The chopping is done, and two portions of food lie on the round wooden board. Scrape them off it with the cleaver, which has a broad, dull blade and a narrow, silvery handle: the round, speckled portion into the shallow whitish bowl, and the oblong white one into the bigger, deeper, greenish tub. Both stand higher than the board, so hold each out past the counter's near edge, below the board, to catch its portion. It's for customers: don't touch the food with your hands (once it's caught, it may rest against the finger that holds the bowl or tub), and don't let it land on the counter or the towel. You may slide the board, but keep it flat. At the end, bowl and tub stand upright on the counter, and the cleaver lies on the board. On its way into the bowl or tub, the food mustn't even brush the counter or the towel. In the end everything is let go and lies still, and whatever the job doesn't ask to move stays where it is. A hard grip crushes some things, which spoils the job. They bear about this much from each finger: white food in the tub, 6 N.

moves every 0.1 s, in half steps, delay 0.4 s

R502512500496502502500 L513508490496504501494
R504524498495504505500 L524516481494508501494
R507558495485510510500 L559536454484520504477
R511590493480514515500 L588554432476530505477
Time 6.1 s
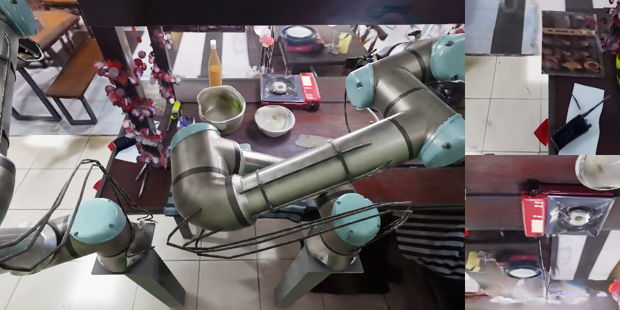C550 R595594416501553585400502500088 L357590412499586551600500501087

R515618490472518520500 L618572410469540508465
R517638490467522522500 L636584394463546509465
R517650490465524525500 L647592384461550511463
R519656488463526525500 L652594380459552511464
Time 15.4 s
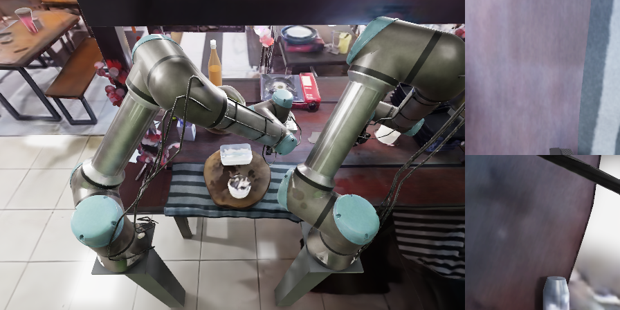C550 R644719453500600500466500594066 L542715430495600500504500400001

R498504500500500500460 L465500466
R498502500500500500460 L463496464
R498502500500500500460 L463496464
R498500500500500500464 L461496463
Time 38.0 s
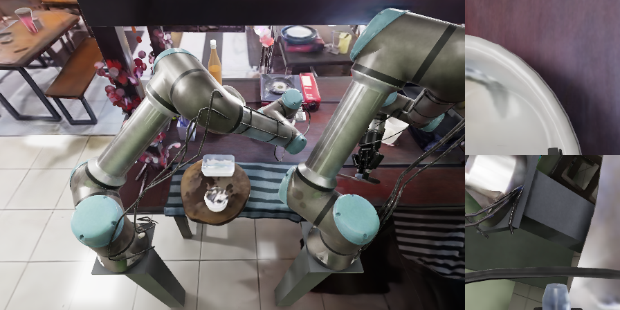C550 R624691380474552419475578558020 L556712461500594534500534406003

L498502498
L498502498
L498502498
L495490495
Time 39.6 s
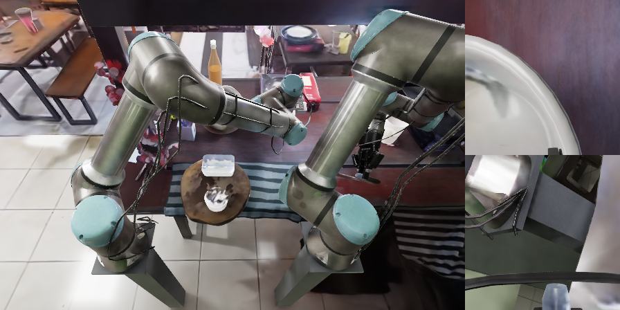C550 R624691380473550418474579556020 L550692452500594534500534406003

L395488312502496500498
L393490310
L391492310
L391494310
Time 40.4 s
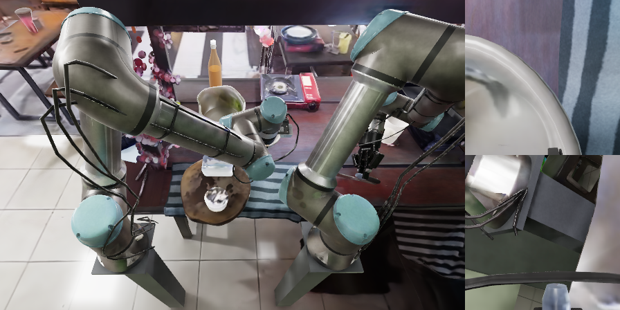C550 R624691380473550418474579556020 L528685411499594534502534406003

L397498310500496500498
L405498307
L413500306
L424502302
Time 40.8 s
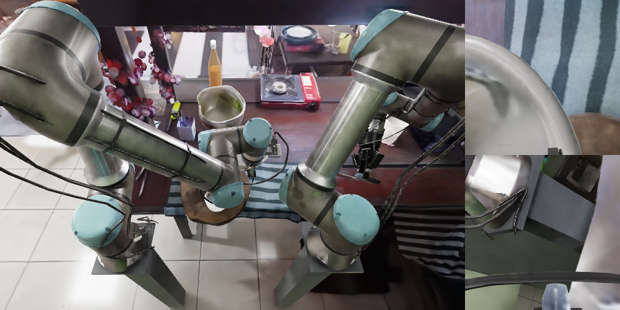C550 R624691380473550418474579556020 L515685388499594534502534406003

L434502299
L448504295500498500498
L457506292
L467506290500496500498
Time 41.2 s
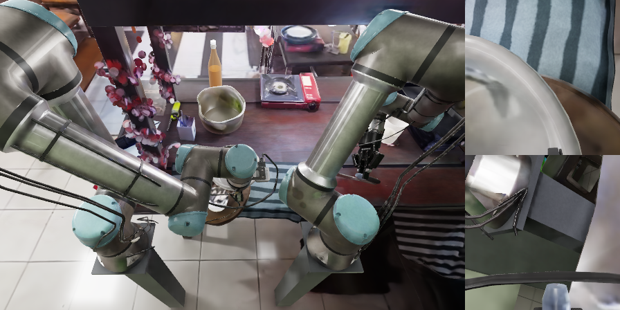C550 R624691380473550418474579556020 L504684364498594534504534406003

L473508288
R486498500 L475514291
R474498499500498500490 L478518297
R435496498500494500490 L477544321502498500498
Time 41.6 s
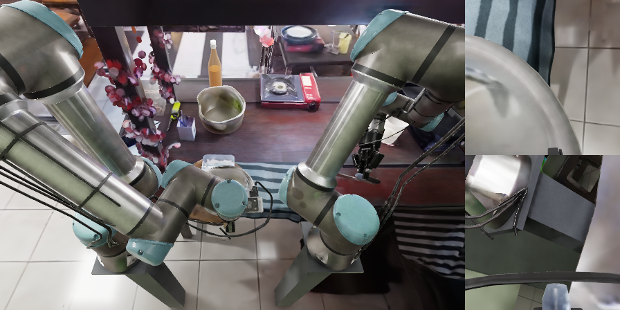C550 R624691380473550418474579556020 L498685340498594534504534406003

R402494494502490500490 L476566344
R370492492502486500490 L475604382
R350490491502484500490 L473636415
R337490491502482500490 L469666447
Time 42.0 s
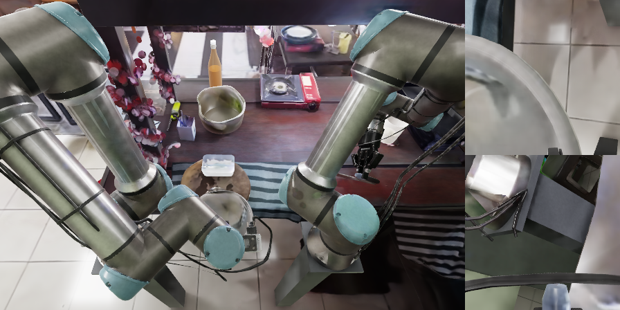C550 R623691380473550418474579556020 L495687315498594534505534406003

R329490490500482500490 L468688472
R327490490500482500490 L466700486
R325490488500482500490 L465708496
R325490488500482500490 L470670518
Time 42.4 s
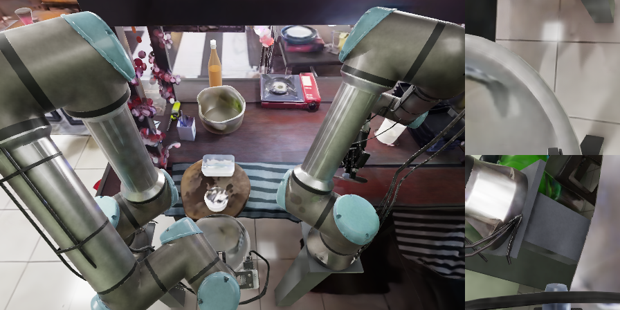C550 R609690380478551417471578555020 L493698299497594534506534406003

R325488488502482500490 L477632537
R325488488502482500490 L484584561
R325488488502482500490 L490546576
R329488488500482500490 L495522585
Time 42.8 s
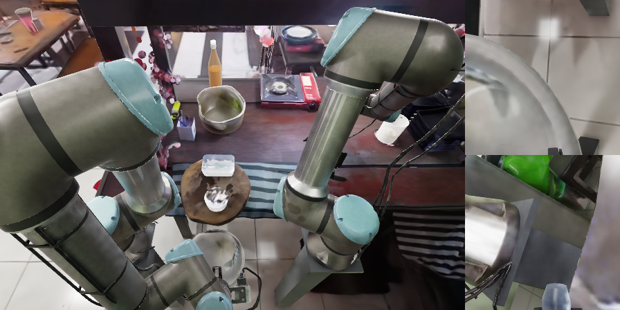C550 R588689379484551416467578553020 L489721296497594534506535406003

R333490487500482498490 L497506589
R362492491500486498490 L498500577
R388494492500488500490 L498498563
R427496493500492500490 L499498542
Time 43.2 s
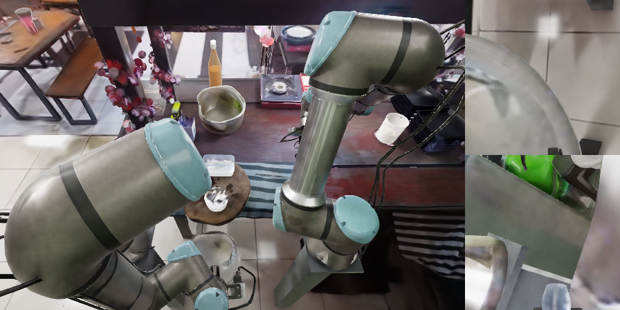C550 R567687378490552415464578551020 L487734302497594534506534406003

R455498496 L499498526
R475498497 L500498514
R488500498 L499498506
R494500499
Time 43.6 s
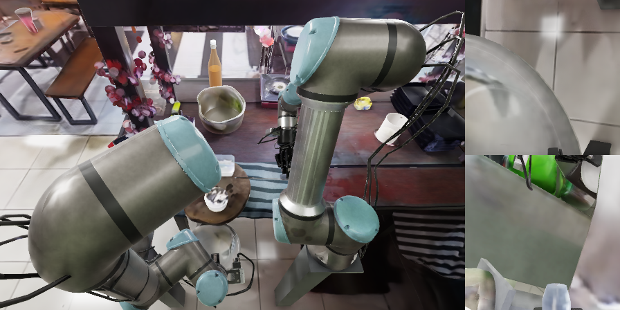C550 R550686377496552415461578549020 L487734311497594534506534406003

hold
hold
hold
hold
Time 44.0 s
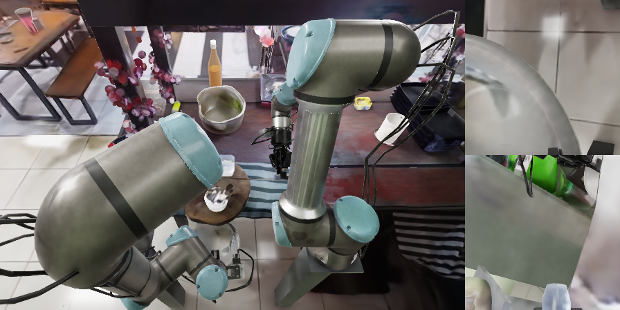C550 R546686377497552415460578549020 L487734314497594534506534406003

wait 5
R492502501
R482506504498500500490
R455514510494500501490
R431522513490502499490
R411530517486502500490
R398534519484502500490
R388538522484502500490
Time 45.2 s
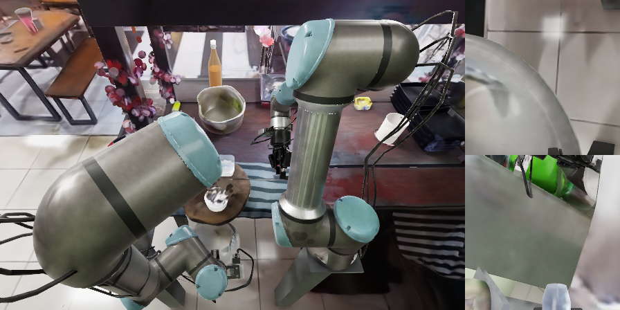C550 R545686377497552414460578548020 L487734314498594534506534406003

R384538523484502500490
R391536516484502500490
R398534509486502500490
R426524489490502499490
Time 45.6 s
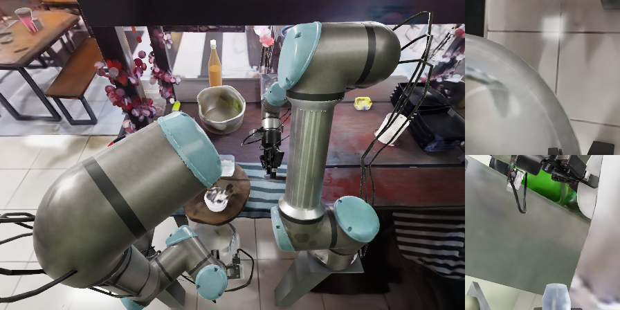C550 R536689379497547412460580545020 L487734314498594534506534406003

R450516472492502501490
R470510457
R483504450
R490504441
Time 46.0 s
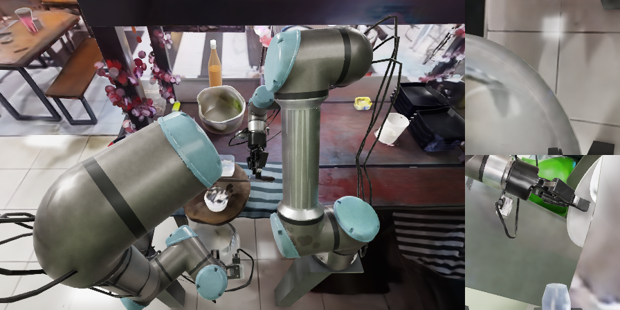C550 R523694381496541409460583540020 L487734314498594534506534406003

R494500436
R495500432
R495498428
R495498426
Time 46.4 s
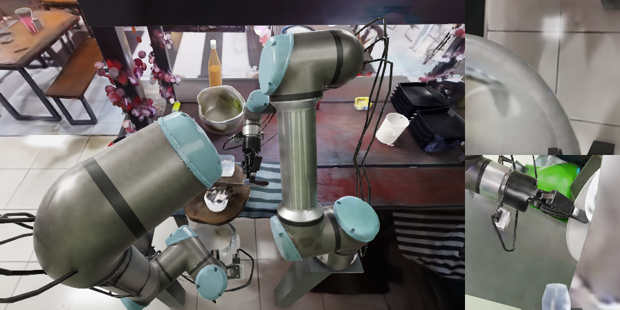C550 R518695377495539408460584538020 L486734314498594534506535406003

R495498426
R495500428
R495500430
R496500434
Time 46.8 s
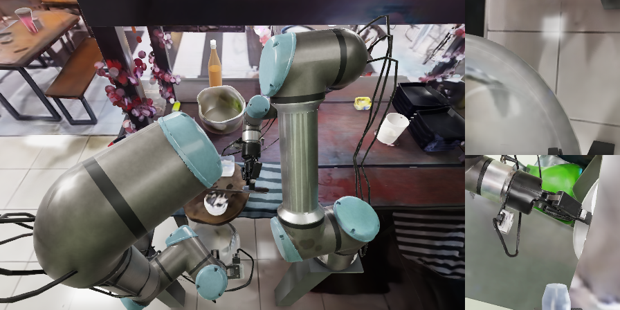C550 R518695369495539408460584537020 L487734314498594534506534406003

R498500436
R498500438
R498498438
R496498440
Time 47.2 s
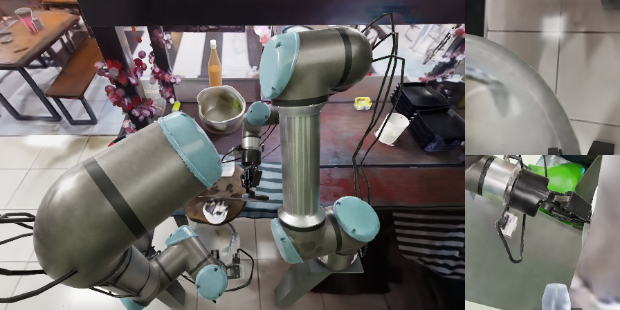C550 R517695361495539408460584537020 L487734314498594534506534406003

R497498442
R498500450
R497500460
R498500472
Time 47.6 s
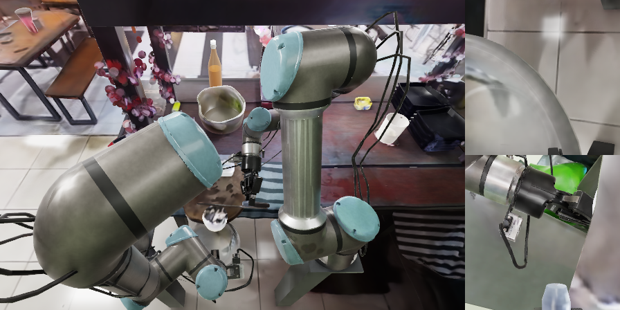C550 R517695354495539408460584537020 L487734314498594534506534406003

R498500484
R499500490
R499500494
hold
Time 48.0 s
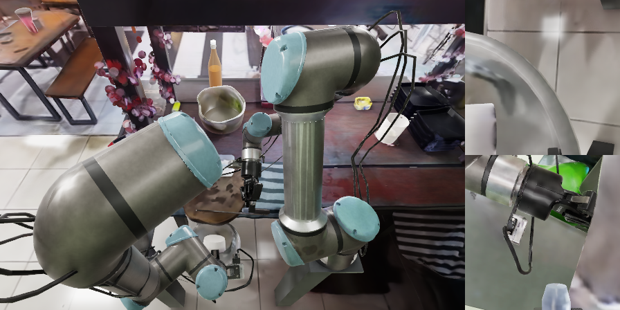C550 R517695347495539408460584537020 L487734314497594534506534406003

hold
hold
hold
hold
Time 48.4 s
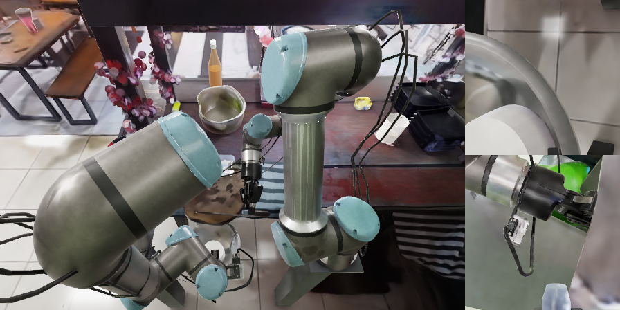C550 R516695346495539408460584537020 L487734314498594534506534406003

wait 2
R511496509 L501500492
R522492515 L502502484
R554482531 L503502459
R583472548 L502502435500498500498
R609466561 L503504415
R628462568 L503502401502498498498
R642466569502502500490 L506474406
R652470567504504499490 L509446416
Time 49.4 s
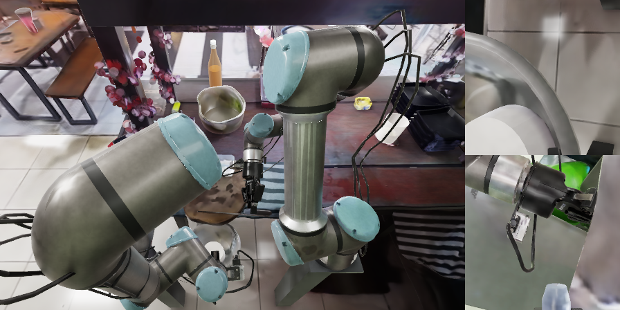C550 R519694347495539408460584538020 L487734312498594535506535406003

R661480562504508499490 L515396442
R669488557506510497490 L519354461
R674494550506512497490 L524320479
R677500546506514497490 L525300489
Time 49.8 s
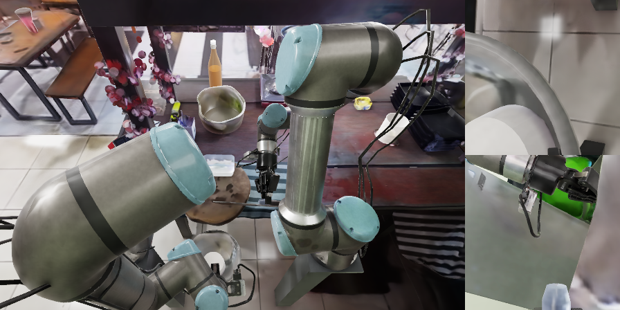C550 R533690355495539408460584538020 L487734302498594535507535407003

R679502546508514499490 L527294503
R681504543508514499490 L526294513
R681504545508514499490 L523318541
R683506545508514499490 L523342568
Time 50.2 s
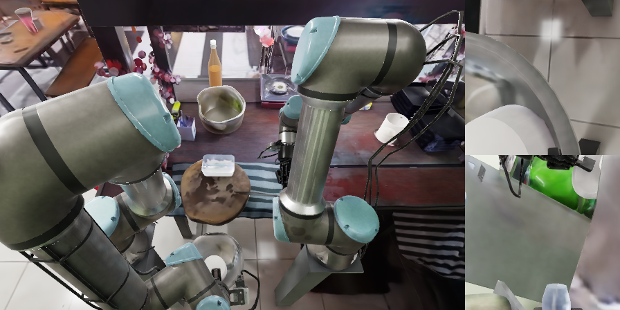C550 R553689362492541409463583541020 L489719296498593535507536407003

R683506545508516499490 L520384610
R683506543508516499490 L519420647
R683506543508516499490 L517450677500502500498
R683506543506516499490 L513470696
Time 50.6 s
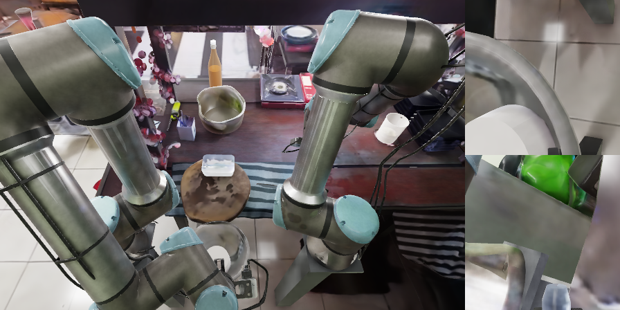C550 R574689368486544411466582546020 L493695297498593535507535407003

R679506544506514499490 L513482708
R677506542506514499490 L513488712500504500498
R647506534506512499490 L521492713
R620504527504510499490 L529496712
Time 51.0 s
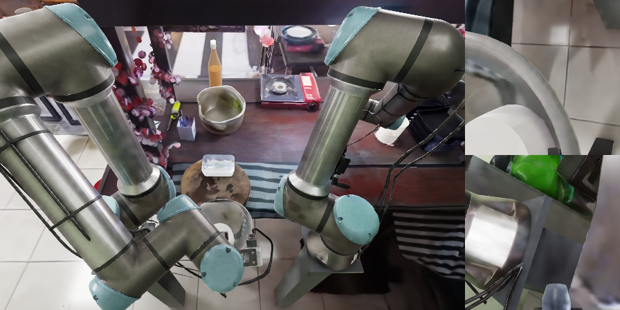C550 R595690373481547414469580551020 L495684313498594535507535407003

R581504518502506500490 L541498710
R550502510 L551502707502502500498
R527502505 L566502703
R514502502 L578504702502504500498
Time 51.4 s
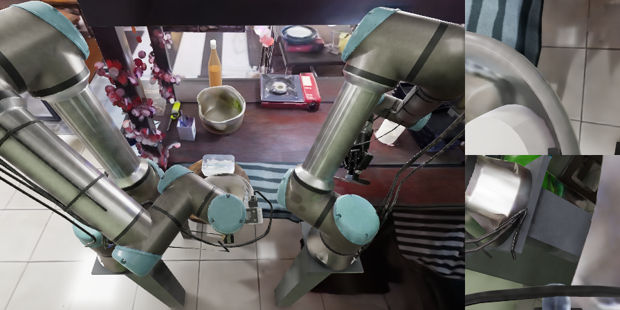C550 R615690379476550417473579555020 L498682337498594535506535407003

R508502501 L590508698
R506500499 L600510697
R504500499 L605512694
L609512694
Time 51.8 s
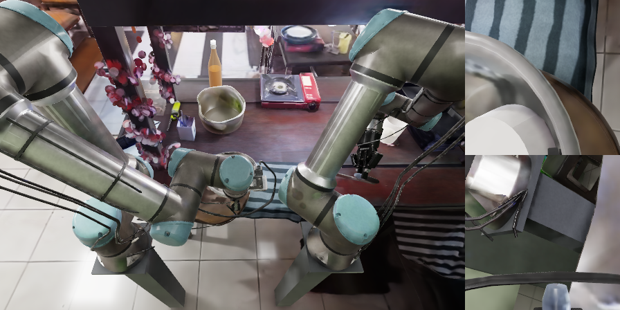C550 R623691380474551418474579556020 L504682362499594535505535407003

L611514693500502500498
L611514691
L613514691500504500498
L613514691
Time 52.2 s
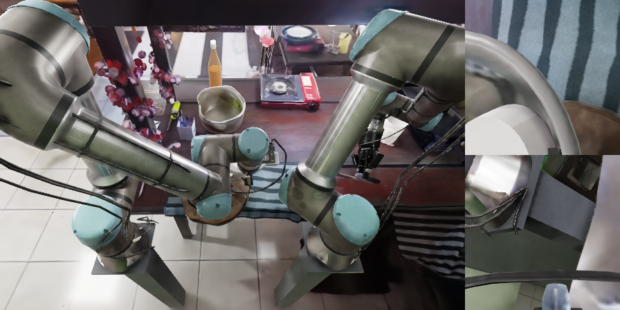C550 R624691380474550418474579556020 L515683385499593536504536407003

L613514691
L613514691
L608518686500502500498
L606524682
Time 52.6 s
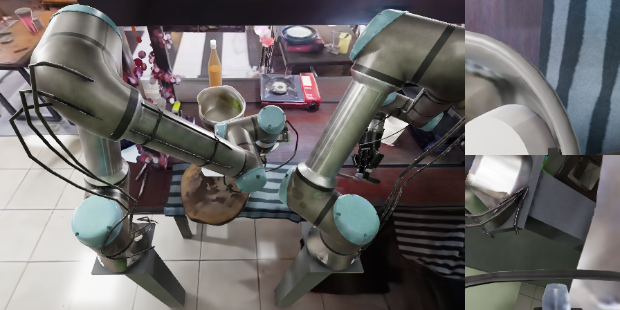C550 R624691380474550417474579556020 L529684407499593536503536407003

L593544661
L581562643
L563592615
L550614594
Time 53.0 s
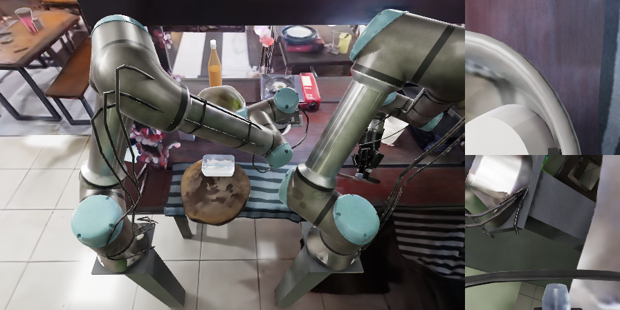C550 R624691380474550417474579556020 L542686430500593536502536407003

L537618570
L527614553
L516594534
L511576521
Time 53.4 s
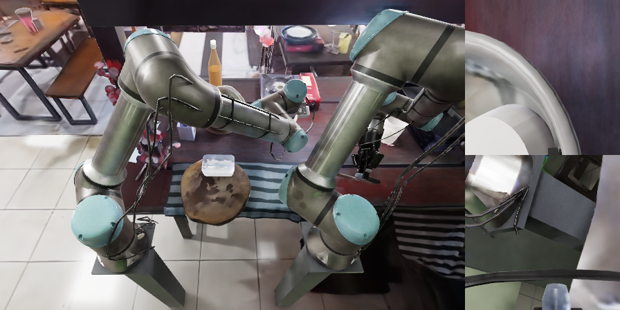C550 R624691380474550417474579556020 L553693448500593536501536407003

L505556511
L503540506
L502526502
L502516502
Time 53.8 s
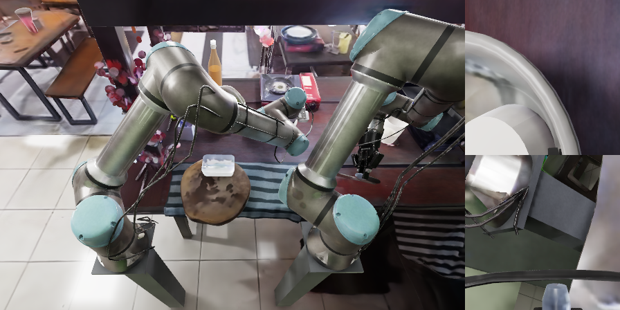C550 R624691380474550417474579556020 L556706455500593536501536407003

L502510500
L500506500
hold
hold
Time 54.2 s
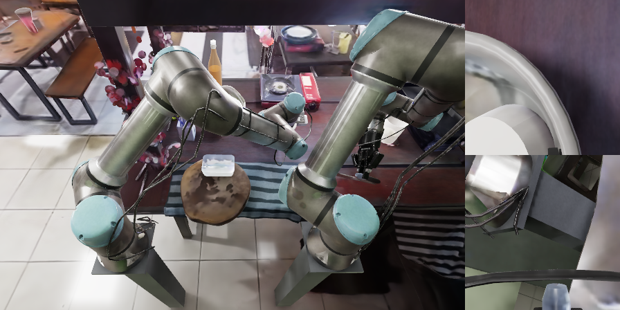C550 R624691380474550417474579556020 L557711456500593536501536407003

hold
L500502500500502500520
L500502500500502500520
L500502500500502500520
L500500500500502500520
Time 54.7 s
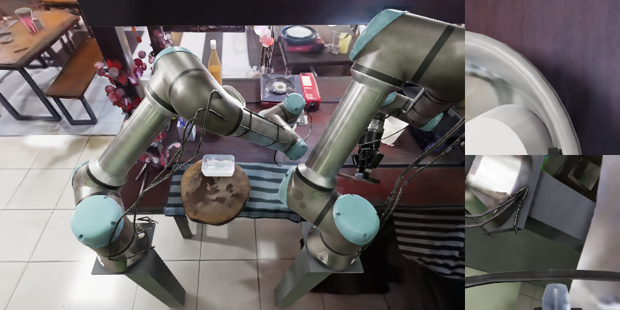C550 R624691380474550417474579556020 L557712456500593536501536407003

L500500500500500500505
hold
hold
hold
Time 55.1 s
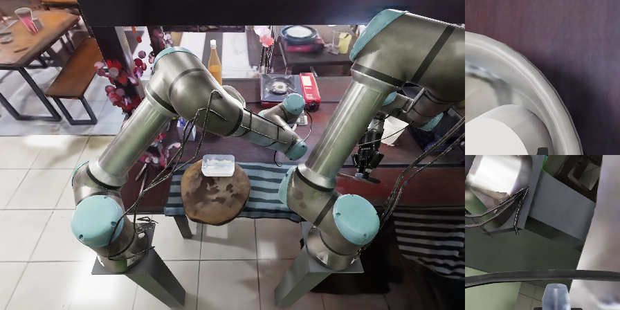C550 R624691380474550417474579556020 L557712456500593536501536407020

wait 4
L499490496
L501480492
L501452478
L502426466
L500404456
L500388450
L469392466498500498500
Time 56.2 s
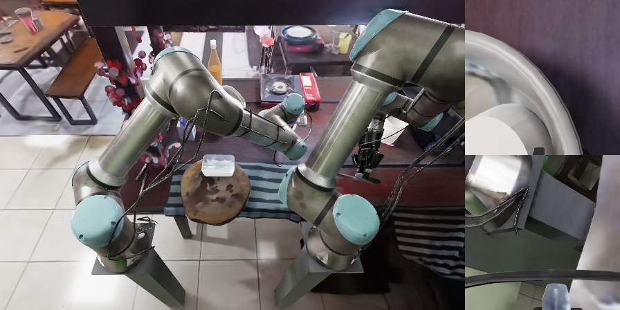C550 R624691380474550417474579556020 L557712455500593536501536407023

L437398484494500499500
L395414511492498499509
L359428536488498500509
L335438551488498500514
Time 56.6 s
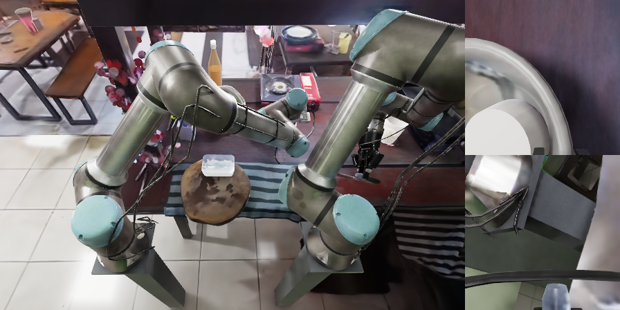C550 R624691380474550417474579556020 L557702451500593536501536407023

L320444561486498500514
L320452559486498500509
L322460557486498498509
L330474546486498498506
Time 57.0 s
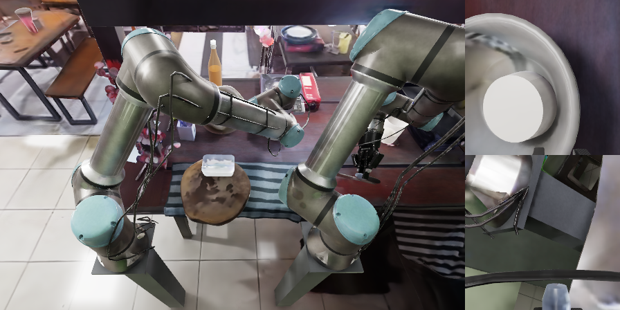C550 R624691380474550417474579556020 L546691451500594533502533406027

L340486539486496498505
L349496529488496500500
L354502525488496500500
L362506522488498500500
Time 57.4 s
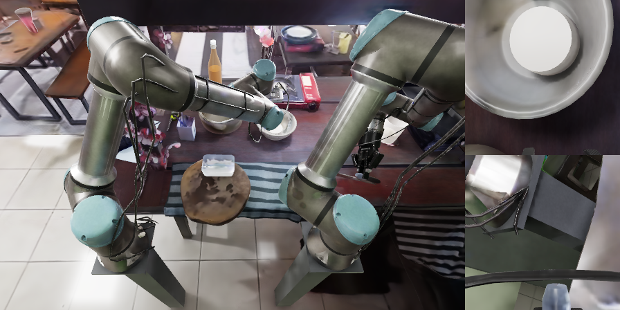C550 R624691380474550417474579556020 L525685459500596527502527404039

L367506519488498500500
L391506516490498499500
L413504511492498499500
L440502508
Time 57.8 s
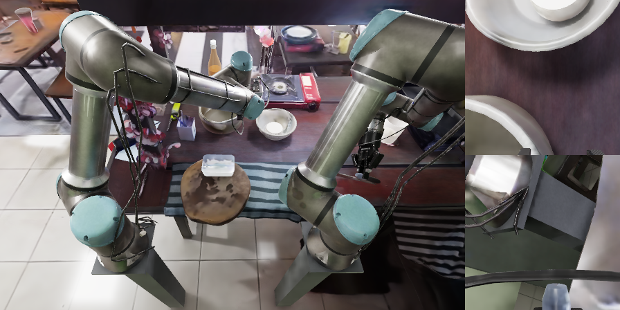C550 R624691380474550417474579556020 L506685463499598522504522403042

L464500505
L480500501
L490498499
L496498499
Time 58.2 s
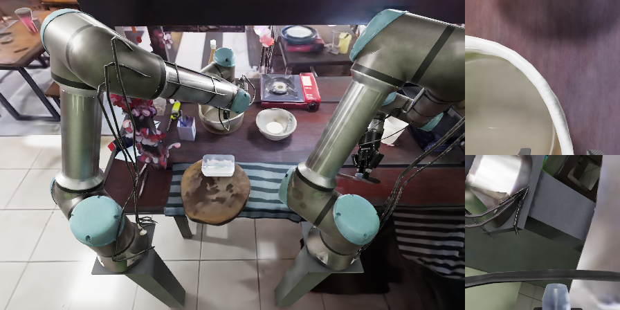C550 R624691380474550417474579556020 L493686465499598518505518402042

hold
hold
hold
hold
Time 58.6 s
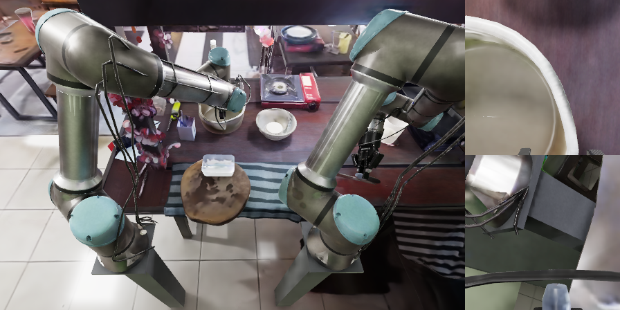C550 R624691380474550417474579556020 L489686465499599517506517402042

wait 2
L502510502
L502522502
L504546501
L504572501
L504586503500500502495
L503594508500500502495
L501584508500500502486
L501574508500500500486
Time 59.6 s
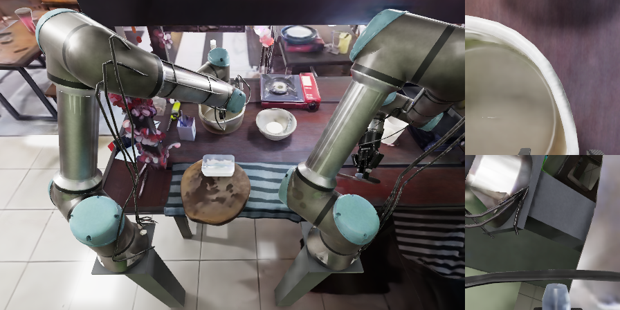C550 R624691380474550417474579556020 L489687465500599517505517402042

L499554506500500500478
L499538504500500500479
L498526502498500500476
L498518502498500500477
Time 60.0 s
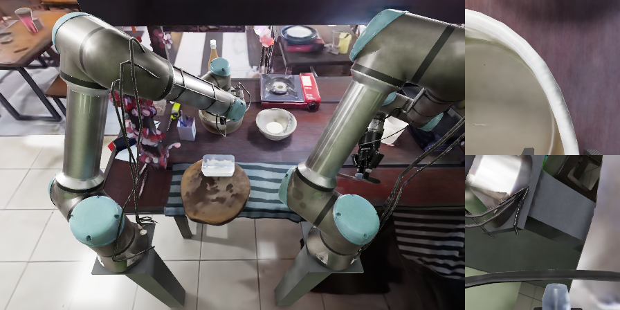C550 R624691380474550417474579556020 L490697466500599517505517402037

L498512500498500500484
L500510502500500500485
L500506500500500500495
L500506500
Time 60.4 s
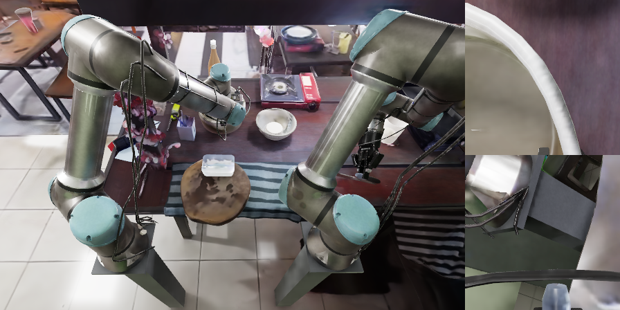C550 R624691380474550417474579556020 L490702467500599517505517402016

L500506500
L500504500
L500504498
L498504498
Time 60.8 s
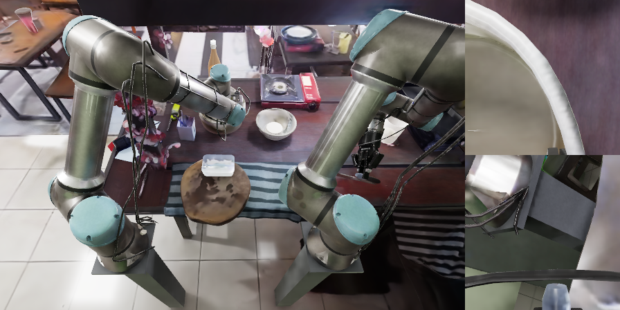C550 R624691380474550417474579556020 L490703467500599517505517402004

L498504498
L498504498
L498504498
L498504498
L501490494
L503476492
L512438480
L519400471
L525370460
L528350452
L527362424
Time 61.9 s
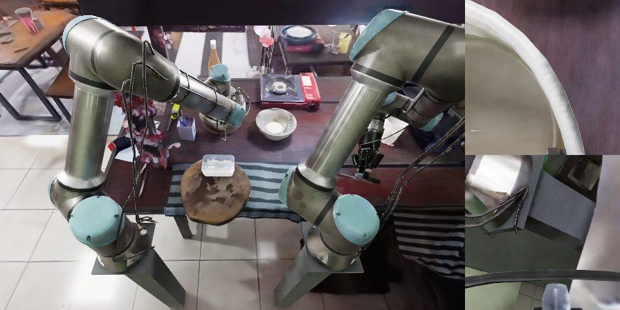C550 R624691380474550417474579556020 L490702467500599517505517402003

L524378400
L518412361500504500497
L512442327
L509466303
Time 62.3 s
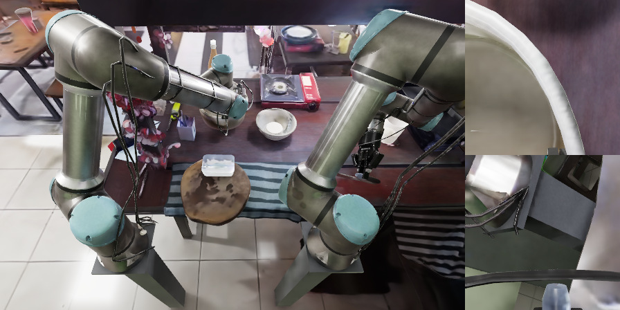C550 R624691380474550417474579556020 L493689462500599517505516402003

L505480288500506502497
L504490282
L504494278
L502496278502506500497
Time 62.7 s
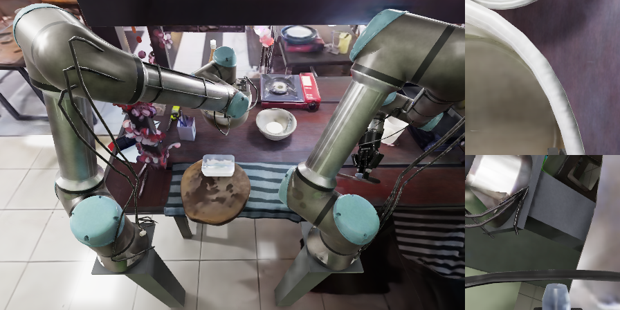C550 R624691380474550417474579556020 L495677448500599516505516401003

L502496276
L500496276500506500497
L500498276
L500498276500506500497
